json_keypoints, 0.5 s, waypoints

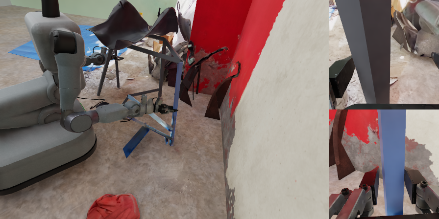R 517 -423 308, 88 -46 -9, -44 -88 16, 32. L 554 475 340, 88 41 -26, 42 -91 0, 93. Camera -152 -1059 1014, 52 59 -62, 79 -61 9
{"right": {"points": [411.1, -367.7, 319.4, 528.4, -400.1, 304.0, 505.6, -445.6, 312.5]}, "left": {"points": [448.3, 426.2, 371.2, 577.3, 423.6, 340.3, 529.7, 526.2, 340.1]}}

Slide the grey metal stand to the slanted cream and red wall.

{"right": {"points": [410.9, -370.4, 319.9, 521.5, -416.5, 306.9, 512.7, -434.2, 310.2]}, "left": {"points": [451.5, 420.1, 371.7, 580.3, 418.1, 340.8, 533.1, 519.6, 340.4]}}
